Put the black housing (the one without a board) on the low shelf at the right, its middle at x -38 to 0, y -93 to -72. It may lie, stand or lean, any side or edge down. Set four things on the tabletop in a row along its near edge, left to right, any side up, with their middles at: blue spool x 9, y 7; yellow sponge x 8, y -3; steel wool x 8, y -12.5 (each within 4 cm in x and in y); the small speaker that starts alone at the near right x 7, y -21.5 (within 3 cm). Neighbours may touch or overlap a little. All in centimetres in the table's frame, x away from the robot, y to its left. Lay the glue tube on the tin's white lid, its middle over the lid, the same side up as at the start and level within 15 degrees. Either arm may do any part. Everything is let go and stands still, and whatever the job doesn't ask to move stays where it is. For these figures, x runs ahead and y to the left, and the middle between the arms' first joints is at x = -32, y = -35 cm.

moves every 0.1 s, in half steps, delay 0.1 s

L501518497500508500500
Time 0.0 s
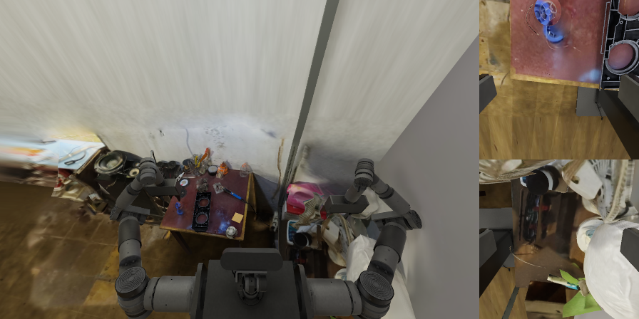C549 R609735356502600501600498498080e669705338 L402735380502600502600498500080e353716352

L502536495498514501500
L503570489497528504500e474526477
L505596488497542504500e466536470
L490596510497542506493
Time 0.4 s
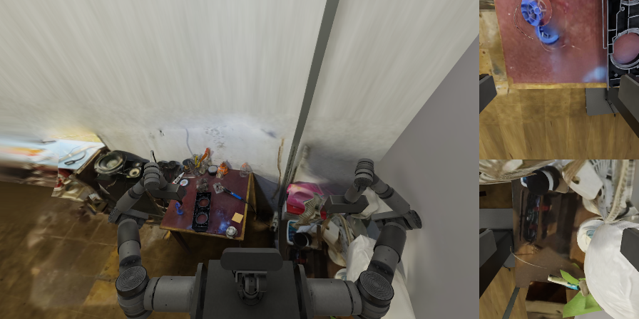C549 R609735356501600501600499498080e668705338 L404747379501600502597499477080e350721350

L486584533497542504493
L487576548496540500495
L483572554497538499500e495522491
L485560549498532501500e496514493
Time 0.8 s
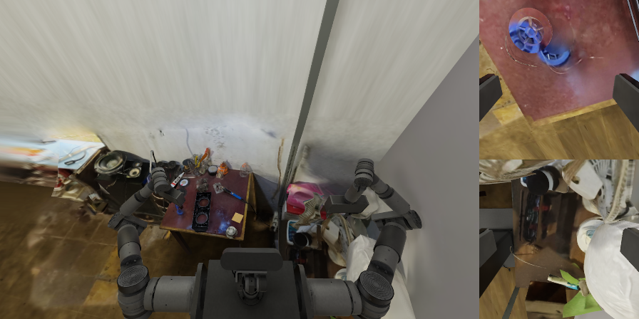C549 R609735356502600501600498498080e668705338 L402760387501600501586500449072e349727347

L483550541497526504500
L492534527498516501500
L494524514499508498500
L497512506
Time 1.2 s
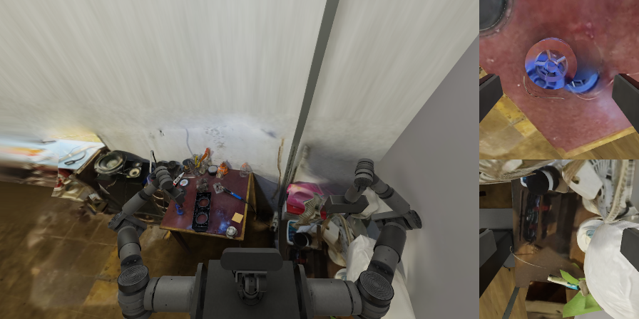C549 R609735356502600501600498498080e668705338 L399769394500600501576500435072e348729346

L496506502
hold
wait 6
L500514500498500501495
L499526503498500501495
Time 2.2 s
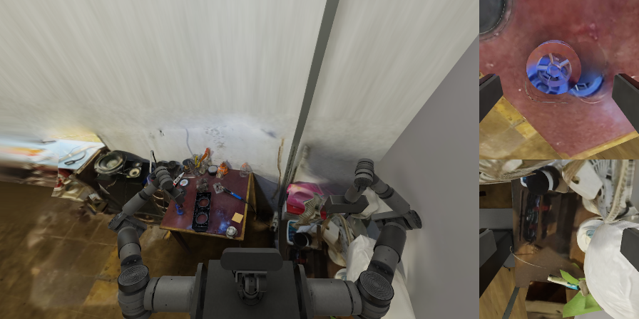C549 R609735356502600501600498498080e668705338 L399770395501600500575500434070e348730346

L498538501500500500495
L498544501
L497540499
L499534498
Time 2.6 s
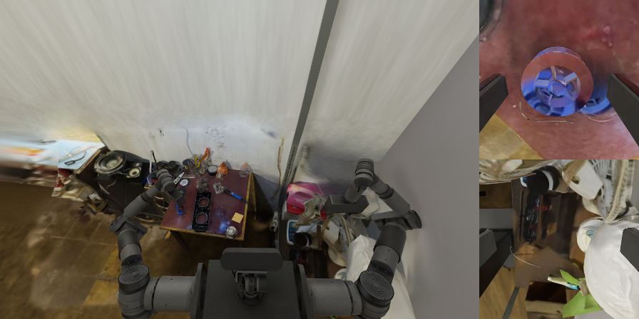C549 R609735356502600501600498498080e668705338 L399778396501600501576500434065e348733344

L499518498500500500465
L499506498500500500465
L499502498500500500484
L500502500500500500485
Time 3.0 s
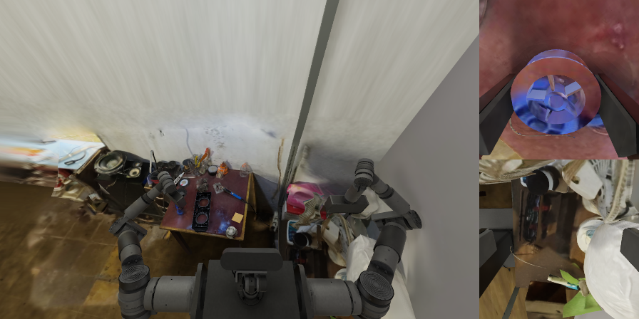C549 R609735356502600501600498498080e668705338 L398781396501600500576500435045e347735343

L500500500500500500485
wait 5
L500482500
L500464500
L499458478500520500490
L499460455500538500490
L497478431501556502490
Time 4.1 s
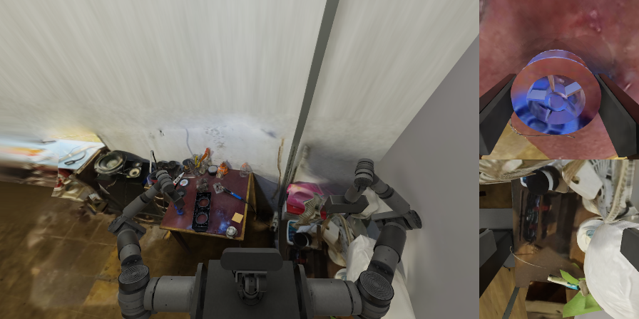C549 R609735356502600501600498498080e668705338 L399775392501600499568499427045e346733343

L497490413503570501490
L495512435500548500490
L494526467500522500490
L497520486500510500490
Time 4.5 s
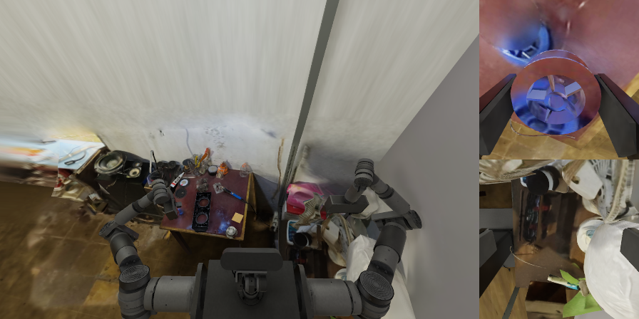C549 R609735356502600501600498498080e668705338 L398774378500600500535500406045e340732338

L499508494
Le496492500
Le496490500
hold
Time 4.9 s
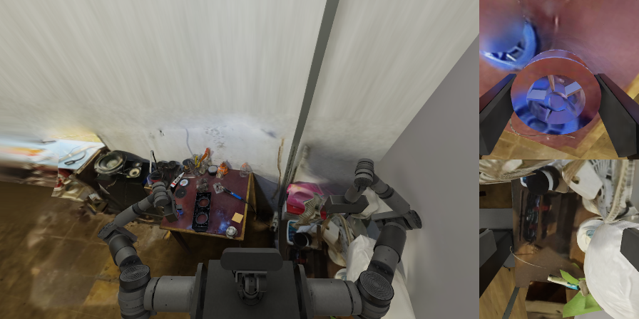C549 R609735356502600501600498498080e668705338 L398776377500600500533500405045e339733336

hold
hold
L500512500
L500524500
L499524498
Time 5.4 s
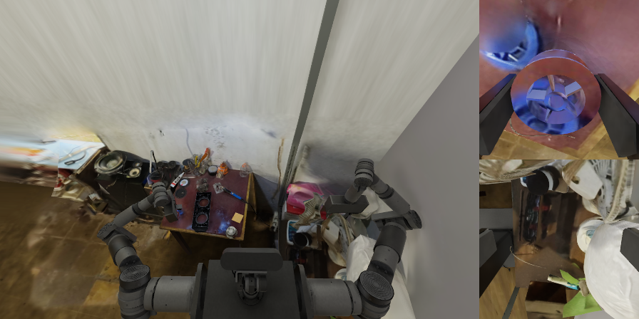C549 R609735356502600501600498498080e668705338 L398777377500600501533500406045e339733336

L499518498
L499510498498500501523
L499502498500500500523
L500500500500500500511e496490500
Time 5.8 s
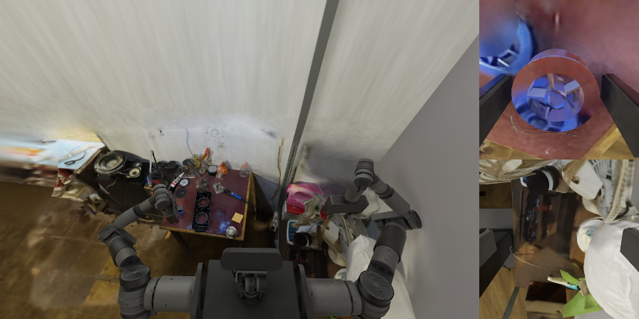C549 R609735356502600501600498498080e668705338 L398780377500600500533500406067e338734335

hold
hold
hold
hold
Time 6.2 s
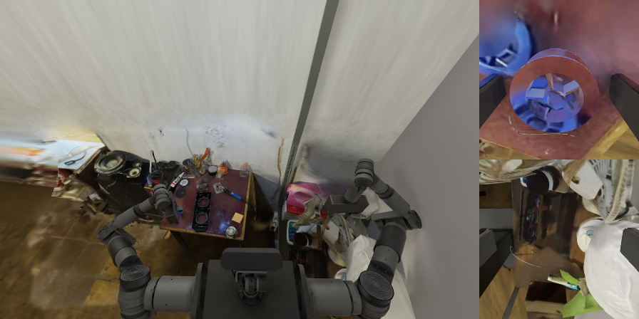C549 R609735356502600501600498498080e668705339 L398781377500600500532500405067e338733335

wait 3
R488498507500506500500 L502476504502504499500
R475496513498512501500 L503452505502510499500
R443492528495524503495 L518454525507540496500
R416490542493536504495e445462550 L531468542511566492500
R393486554493544504494e424456558 L535476545511574492492
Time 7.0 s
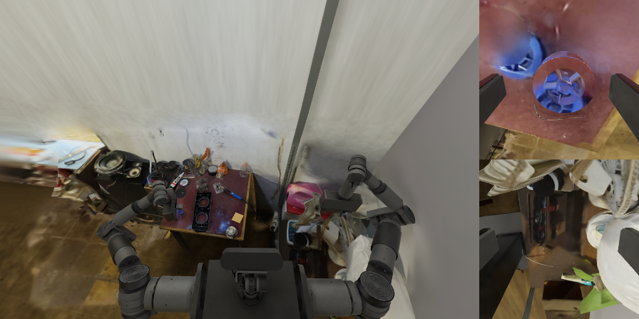C549 R601734360500600498599500483077e662704344 L400774380502600503511502401067e339730337

R387482560492550502495 L533478546511576492492
R376482561491550505493 L535478545511574492493
R375482559491550505494 L535478545511574492500e511480517
R375484559491550505493 L535478545511576492495e515480519
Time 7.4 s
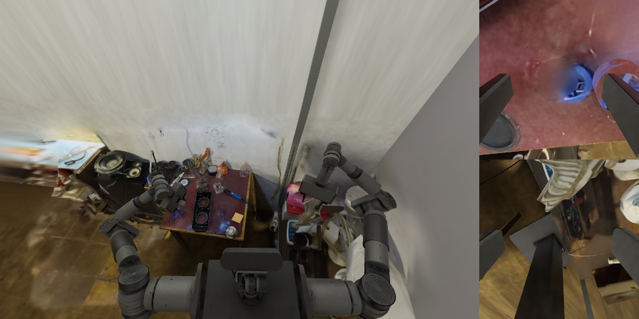C549 R577731373495600493585500447068e644697356 L407769389512599507454512412057e342728341

R375484559493552504495e383490544 L532476547511576492500
R375482559491552505494e381492536 L535478545511574492494
R372482557489550506495 L536478547511574492495
R376484557491550505493 L535478545511574492494
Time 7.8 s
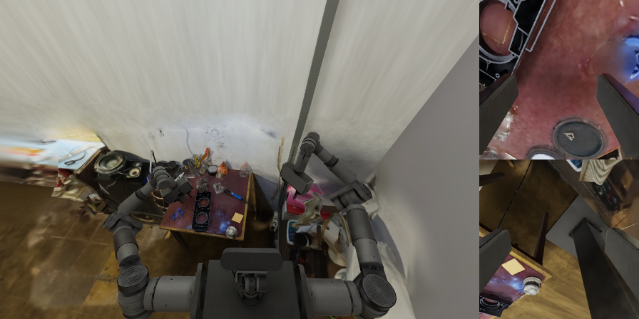C549 R549728388488599489552497415059e618692364 L415765400522597505411522461050e347725346

R374482558491552505494 L538476546510574490496
R376482557491552505493 L527498529508548494500e540512524
R376482557493550504495 L516518517503522496500e526528511
R387482551492546502495 L509520504499510498500
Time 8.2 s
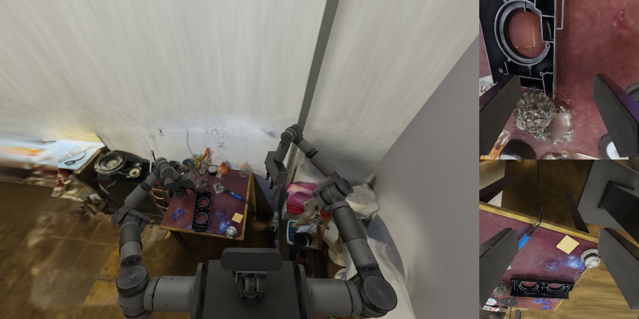C549 R524725401480597490514493401050e596684364 L420763406528596501404528499046e353724351

R398484543492542502500 L503506501
R428488527495528503500
R455490513498516501500
R478494505500506500500
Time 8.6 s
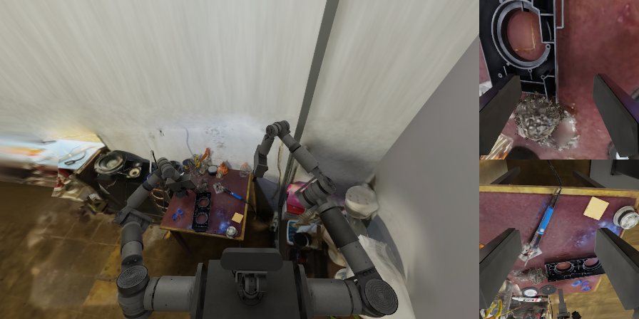C549 R510723409476597491491489401047e578674360 L421764407528596501404528499046e354726351

R490498498 Le504510500
R497500499 Le504510500
hold
hold
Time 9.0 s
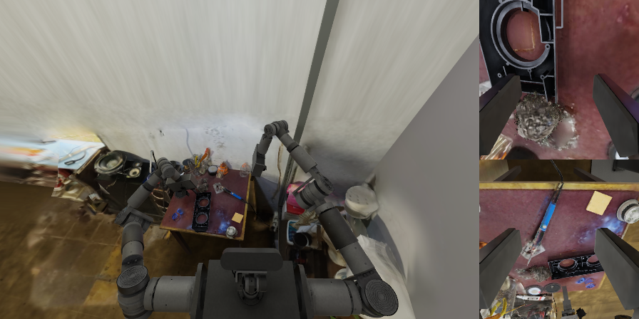C549 R508723408476597491492489401047e575673358 L420764407528596501404528499046e355727351

hold
R504498507500502500500e500498500
R518492525500510504500e503490496
R531484542499516507500e506482494
R555490557500522504500e501472488
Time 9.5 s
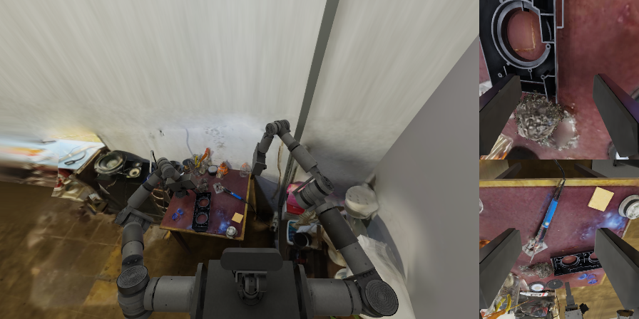C549 R511722412474596492488489401047e575671358 L421764407528596501404528499046e355727351

R556498545494524506500e501470486
R563518530490522503500e496462480
R559534500485518501500e498462479
R548552470481510499500e503466480
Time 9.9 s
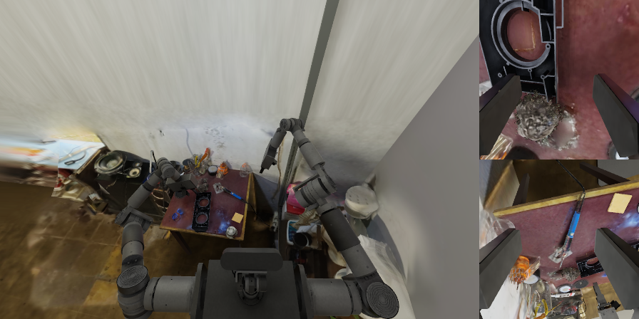C549 R525725421472596492472484405047e576665355 L421764407528596501404528499046e355727351

R523558440478502501500e500468479
R516562424478496498500e498470479
R504552418480490497500e497474481
R499538430485490497500e495484487
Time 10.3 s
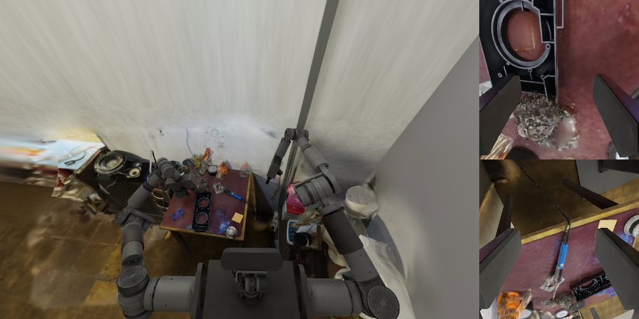C549 R531738409474594478471471409047e576659351 L421764407528596501404528499046e355727351

R497524456490494498500e498490492
R499508480e500496496
hold
hold
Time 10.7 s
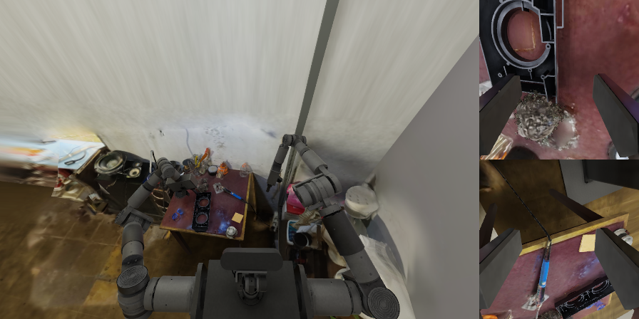C549 R531742401476593472474466410047e575657350 L421764407528596501404528499046e355727351

hold
hold
L504512500500500500490
L506522499500500500490
L510534497500500500483
